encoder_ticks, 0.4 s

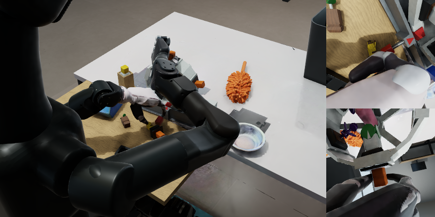R joints -74 -20 60 1 -91 -3 32, 575 29 254, 86 -5 -50, 18 96 21, 20, tips -14 91 166, -12 129 173, -20 99 121, -39 101 117, -57 106 111. L joints -38 16 -35 -18 66 25 -58, 442 15 76, 10 -27 -96, 84 -49 22, 56, tips 7 90 166, 6 163 176, 24 114 117, 31 107 108, 55 106 110. Camera -214 -485 834, 62 44 -65, 57 -82 -2
1210,1823,2731,2055,1012,2012,2416,20,-14,91,166,-12,129,173,-20,99,121,-39,101,117,-57,106,111,1611,2231,1651,1847,2801,2332,1393,56,7,90,166,6,163,176,24,114,117,31,107,108,55,106,110

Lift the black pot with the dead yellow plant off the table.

1210,1823,2731,2055,1012,2012,2416,0,-14,91,166,-12,129,173,-20,99,121,-39,101,117,-57,106,111,1666,2161,1755,1846,2822,2328,1341,61,7,90,166,6,163,176,24,114,117,31,107,108,55,106,110
